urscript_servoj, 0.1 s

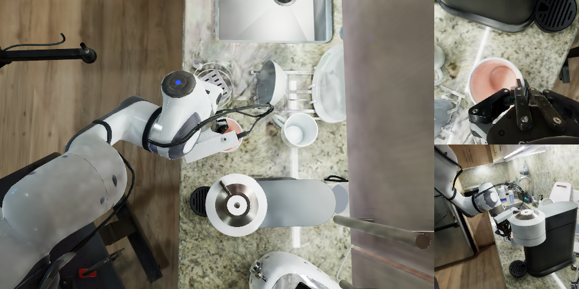R joints 8 35 5 -108 -30 139 -45, 619 96 90, 4 -27 -96, -98 17 -9, 7. Camera 566 -32 1132, 6 10 -99, 88 -48 1
servoj([0.1443, 0.6124, 0.0808, -1.8796, -0.5228, 2.4181, -0.7914])
rq_move(235)

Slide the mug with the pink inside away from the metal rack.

servoj([0.0932, 0.5809, 0.1027, -1.9339, -0.5969, 2.5200, -1.0053])
rq_move(254)
